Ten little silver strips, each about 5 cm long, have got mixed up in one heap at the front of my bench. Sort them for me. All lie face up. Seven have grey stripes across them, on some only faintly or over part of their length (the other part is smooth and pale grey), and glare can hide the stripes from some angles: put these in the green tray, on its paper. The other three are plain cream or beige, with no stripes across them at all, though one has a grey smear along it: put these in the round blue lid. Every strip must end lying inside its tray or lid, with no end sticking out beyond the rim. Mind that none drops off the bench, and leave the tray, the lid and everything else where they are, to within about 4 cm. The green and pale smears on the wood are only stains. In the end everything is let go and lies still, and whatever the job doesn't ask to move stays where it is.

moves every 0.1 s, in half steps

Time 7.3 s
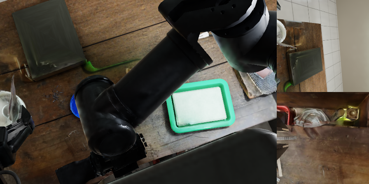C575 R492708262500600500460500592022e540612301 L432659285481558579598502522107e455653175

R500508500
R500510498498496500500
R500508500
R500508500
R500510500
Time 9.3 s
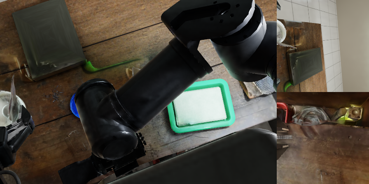C575 R492713263500600500458500591017e541616299 L432659285481558579598502522107e455653175

R500500500500500500478
R500500500500500500488
hold
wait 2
R500488502
R500478502
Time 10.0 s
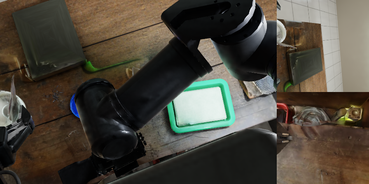C575 R492712263500600500458500591005e541616300 L432659285481558579598502522107e455653175

R500464502
R500456502
R498470501
R498488501
hold
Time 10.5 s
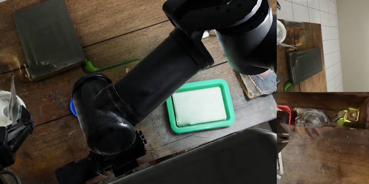C575 R492705263500600500458500591005e542613302 L432659285481558579598502522107e455653175

hold
hold
R511488507500516500496
R521478513500534500496
R546480530500554500496
R569482539500564500496
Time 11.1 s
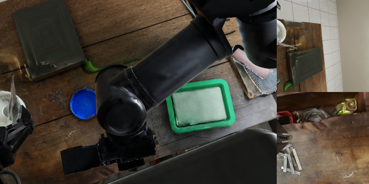C575 R498701266500600501485499599005e553614305 L432659285481558579598502522107e455653175

R591490551498568500496
R596492552498570500496
R600496553498570500496
R601498551498570500496
R603502552499570498496
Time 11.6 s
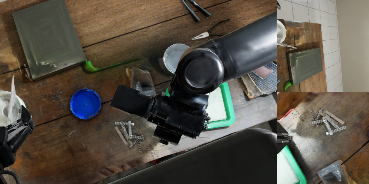C575 R521699280500600500545500589005e589612306 L432659285481558579598502522107e455653175

R601504551500570498496
R599508549500570500496
R598512546498570500496
R589516542498570500496
R577518537498570500496
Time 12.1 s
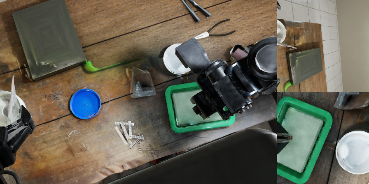C575 R543701292499600500589500546005e616607295 L432659285481558579598502522107e455653175

R560522525498560500496
R547524518500552498496
R527522507498534500496
R515520499498520500496
R506512501500510500514
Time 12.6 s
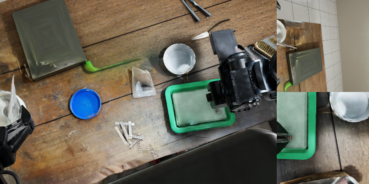C575 R551706296500600500599500515006e623606289 L432659285481558579598502522107e455653175

R502506499500502500512
R500502498500500500509
hold
hold
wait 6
R486482499500498500500
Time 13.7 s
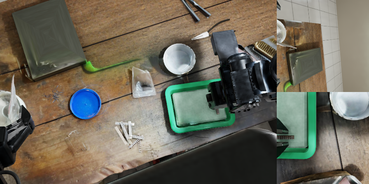C575 R551706296501600500599499514016e622607290 L432659285481558579598502522107e455653175

R474462496500494500500
R426456492500490502500
R390462488500488502500
R363474481501486504500
R359486480501486502500
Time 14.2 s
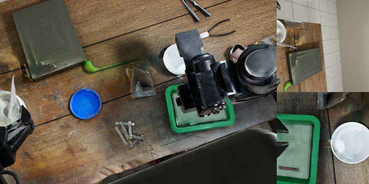C575 R530699292501600500597499522016e609612297 L432659285481558579598502522107e455653175

R359500478500486502500
R357506480500486502500e362524545
R367514480500486502500e362512536
R376518484502486500500
R404526489502488500500
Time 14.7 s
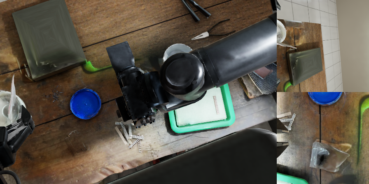C575 R498702287500600500594500533016e579619305 L432659285481558579598502522107e455653175

R423530487500490500500
R455530491500494500500e440498502
R475526492e460492503
R495514503
R499504504
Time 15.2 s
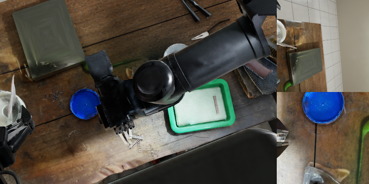C575 R490708286500600500593500536016e567620305 L432659285481558579598502522107e455653175

hold
hold
R498504501500496500500
R498508500
R500510498500494500500
R500508498
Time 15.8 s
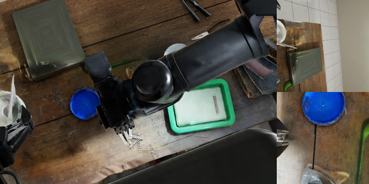C575 R490709286500600500592500539016e566620305 L432659285481558579598502522107e455653175

R500510498
R500510500
R500512498
R500512498
R501510496
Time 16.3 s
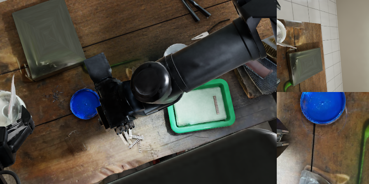C575 R489712286500600500592500539016e565620304 L432659285481558579598502522107e455653175

R501510496
R500510498
R500510498
R500500500
hold
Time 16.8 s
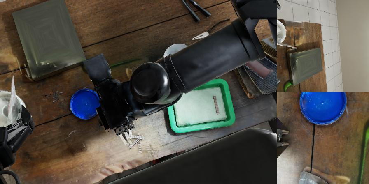C575 R489712286500600500592500539016e565621304 L432659285481558579598502522107e455653175

hold
R502498500
R502496500
R502496500
R502496500
R502498500500500500495
R502498500500500500495
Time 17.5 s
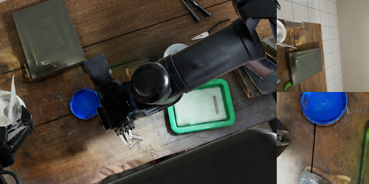C575 R489712285500600500592500540013e565621304 L432659285481558579598502522107e455653175

R500498502500500500493
R500498502500500500494
R500498502500500500495
R500500500500500500495
R500500500500500500495
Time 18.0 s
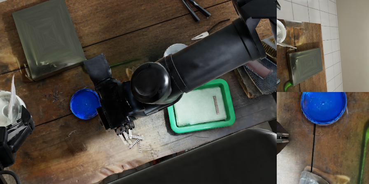C575 R489712286500600500592500540005e565620304 L432659285481558579598502522107e455653175

R500500500500500500495
R500488500500500500505
R500478500
R498464500
R498456501
R498470501
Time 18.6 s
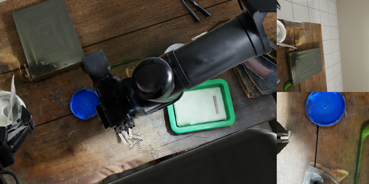C575 R490705285500600500592500540005e567618306 L432659285481558579598502522107e455653175

R497488503
hold
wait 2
R517488504500504500490
R533476508500508500495
R571474521500512500495
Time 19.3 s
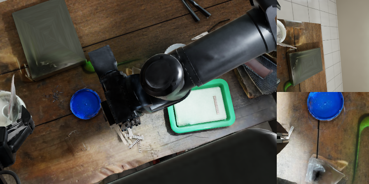C575 R494701287500600500593500537005e574616306 L432659285481558579598502522107e455653175

R598476528500512500495e598460511
R621486537500514498495e612452505
R625492536500514498496
R629500537502516500496
R630506533500514500496
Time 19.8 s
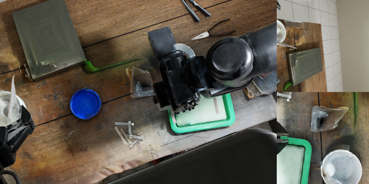C575 R523699295499600500597501525005e600607305 L432659285481558579598502522107e455653175

R622512530500514498496
R612516531500514498496
R589524522500512500496
R571528519500512498496
R545528509499508498496
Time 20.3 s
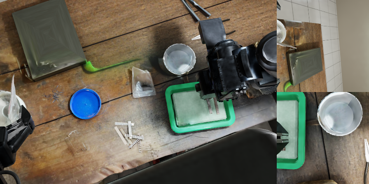C575 R545703301500600500599500515005e617602297 L432659285481558579598502522107e455653175

R524526502
R511518498500502500514
R505508497500500500512
R502504499500500500509
hold
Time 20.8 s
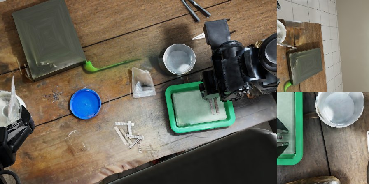C575 R547706302500600500599500513016e617602296 L432659285481558579598502522107e455653175

hold
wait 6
R489482495
R480464491498500500500
R441456482496502501506
R407458475496502501506
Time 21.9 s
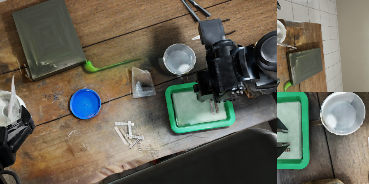C575 R541701299502600498599499512019e614603298 L432659285481558579598502522107e455653175

R380472461495500503500
R375484455
R376500449494500501500
R376508451494500501500
R385516458494500501500e384532521
